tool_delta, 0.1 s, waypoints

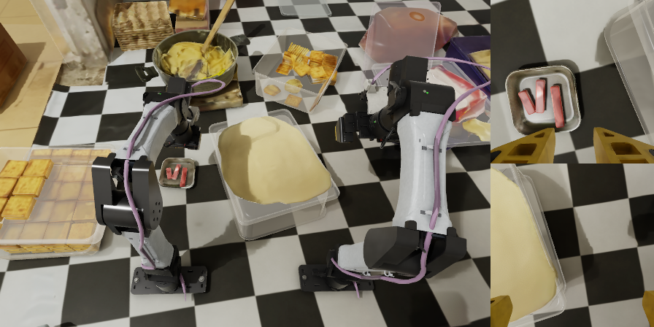R 302 535 452, -1 89 46, 100 -1 3, 94. L -162 682 526, 2 96 28, 99 1 -11, 27. Camera 842, 1 83 56, 100 -2 0

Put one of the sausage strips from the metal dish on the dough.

R500500500 L477482534500502500501
